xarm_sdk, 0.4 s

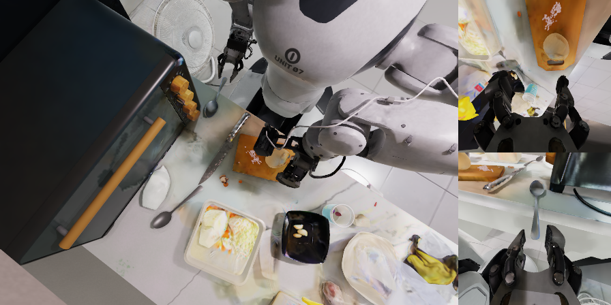R 97 -206 -13, 94 25 -22, 27 -96 8, 41. L 291 150 158, 25 -2 -97, -96 -16 -24, 90. Camera 448 53 771, -15 -10 -98, -56 83 0
right.set_servo_cartesian([96.7, -206.0, -13.2, 158.6, -76.6, 36.8])
right.set_gripper_position(288)
left.set_servo_cartesian([291.2, 150.0, 157.6, -165.9, -3.3, -81.2])
left.set_gripper_position(635)

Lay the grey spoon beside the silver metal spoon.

right.set_servo_cartesian([100.7, -204.9, -15.3, 159.0, -76.9, 36.3])
right.set_gripper_position(285)
left.set_servo_cartesian([291.3, 150.0, 157.7, -165.9, -3.3, -81.2])
left.set_gripper_position(633)
